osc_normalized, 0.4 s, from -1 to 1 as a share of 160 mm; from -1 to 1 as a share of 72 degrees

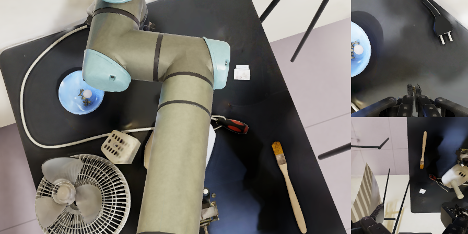R 379 -288 430, 48 -1 -88, -1 100 -1, 88. L 778 39 74, -4 0 -100, 65 -76 -2, 5. Camera 436 41 968, 21 -6 -98, -26 -97 0

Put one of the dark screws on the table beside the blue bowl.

[0.000, 0.000, 0.000, 0.000, 0.000, 0.000, -1.00, -0.001, -0.265, -0.029, -0.024, 0.006, -0.516, 0.99]
